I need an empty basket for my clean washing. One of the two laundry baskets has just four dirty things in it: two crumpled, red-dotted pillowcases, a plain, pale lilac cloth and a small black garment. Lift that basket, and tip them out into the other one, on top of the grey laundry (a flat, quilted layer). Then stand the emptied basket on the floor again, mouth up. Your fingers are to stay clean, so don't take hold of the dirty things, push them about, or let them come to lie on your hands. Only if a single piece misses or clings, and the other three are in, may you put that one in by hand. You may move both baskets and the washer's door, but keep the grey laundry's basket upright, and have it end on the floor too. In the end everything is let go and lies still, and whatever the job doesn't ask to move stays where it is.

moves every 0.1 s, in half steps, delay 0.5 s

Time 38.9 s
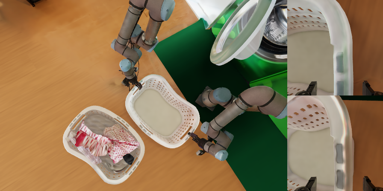C579 R638863225461586534563552443077 L527865324534589470433545559076

R384284458463504544500 L455334417471504542500
R382284459464504546500 L455334413469504543500
R381282460464504546500 L456334410469504543500
R381282460464504546500 L456334410469504543500
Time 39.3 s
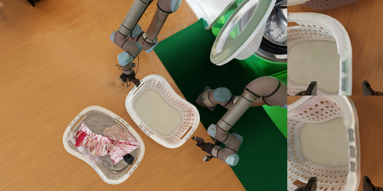C579 R633838218452583527557553437077 L520845324526590464430543557076

R387296463466504542500 L459344415470504540500
R395308465467504539500 L462354421473504538500
R418346473475502533500 L471382436478504531500
R435380479480502525500 L479408450482502524500
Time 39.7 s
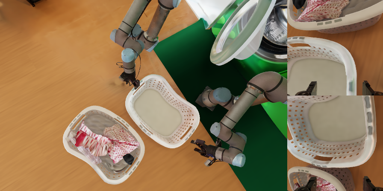C579 R619812212437576516546552429077 L514826314510588454424537553076

R458424487488502516500 L487440468488502516500
R474454491493500508500 L492464482492500509500
R486476496496500505500 L497480490496500505500
R494488497 L497488495
